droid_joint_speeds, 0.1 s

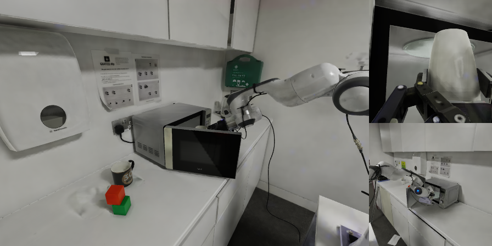R joints 3 24 -12 -104 102 148 -116, 779 -46 139, 79 38 -48, -43 90 0, 67. Camera 301 697 549, 60 -72 -36, -77 -64 0

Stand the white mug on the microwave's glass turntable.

[0.02, 0.24, 0.07, 0.35, -0.09, 0.09, 0.18, 0.69]
